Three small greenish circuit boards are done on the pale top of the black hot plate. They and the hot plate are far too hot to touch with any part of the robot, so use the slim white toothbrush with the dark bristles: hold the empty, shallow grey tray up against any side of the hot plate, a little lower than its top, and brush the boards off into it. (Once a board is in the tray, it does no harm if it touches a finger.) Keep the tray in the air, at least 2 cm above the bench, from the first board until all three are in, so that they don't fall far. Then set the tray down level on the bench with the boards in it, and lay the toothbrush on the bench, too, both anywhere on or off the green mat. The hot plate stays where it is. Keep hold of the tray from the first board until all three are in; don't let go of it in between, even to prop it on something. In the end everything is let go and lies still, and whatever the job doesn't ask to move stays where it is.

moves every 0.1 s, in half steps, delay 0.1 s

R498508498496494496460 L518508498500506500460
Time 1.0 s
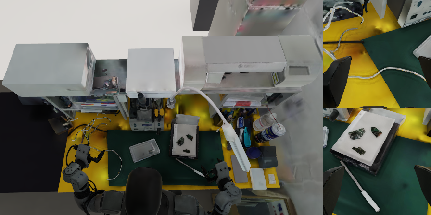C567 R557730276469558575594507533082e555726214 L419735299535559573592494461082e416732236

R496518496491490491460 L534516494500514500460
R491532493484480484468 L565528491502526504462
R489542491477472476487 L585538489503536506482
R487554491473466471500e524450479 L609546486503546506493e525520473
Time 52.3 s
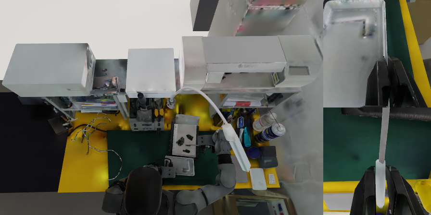C567 R566750299497600492508508599011e564700256 L521762267579561493492499400002e449747251

hold
hold
hold
hold
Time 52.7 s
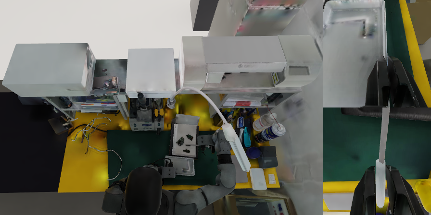C567 R566750299497600492508508599011e564700256 L521762266579561493492499400002e449747251

hold
hold
hold
hold
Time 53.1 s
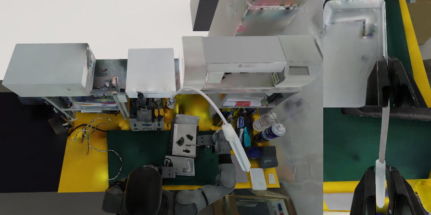C567 R566750299497600492508508599011e564700256 L521762266579561493492499400002e449747251

hold
hold
hold
hold
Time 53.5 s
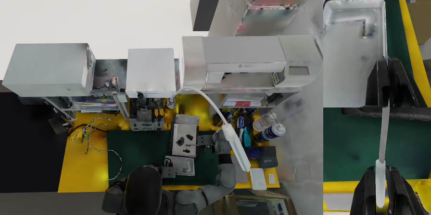C567 R566750299497600492508508599011e564700256 L521762266579561493492499400002e449747251

hold
hold
hold
hold
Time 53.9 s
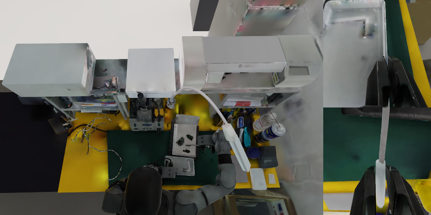C567 R566750299497600492508508599011e564700256 L521762266579561493492499400002e449747251

hold
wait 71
R495508494 L501504506
R493514491 L501508512500502500498
R493512493 L499508510
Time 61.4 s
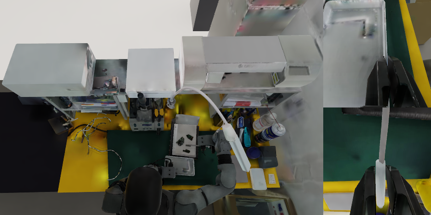C567 R566751298497600492508509599010e564700256 L521762267579560494492500400002e449747251

R494506497 L499504506
hold
hold
hold
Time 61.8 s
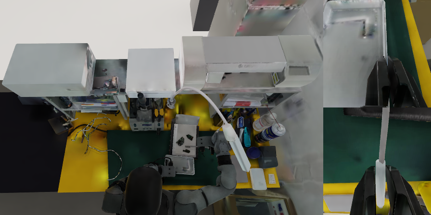C567 R566751298497600492508508599011e564701255 L521763268579560493492500400002e449747251

hold
hold
hold
hold
